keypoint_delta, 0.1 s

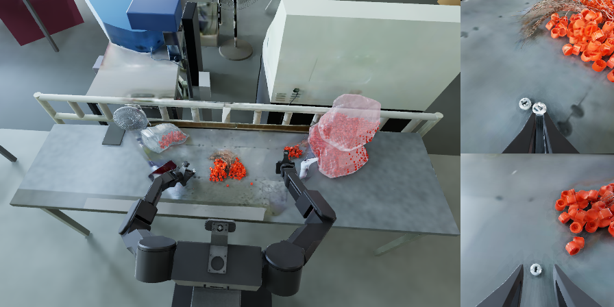R 312 1288 783, -2 65 76, 100 0 2, 31. L -204 1303 721, 63 56 54, 66 0 -75, 7. Camera 1316, 1 84 55, 100 -1 0

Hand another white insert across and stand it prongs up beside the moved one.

R499502500496500499505500499 L500500500510500489490500511
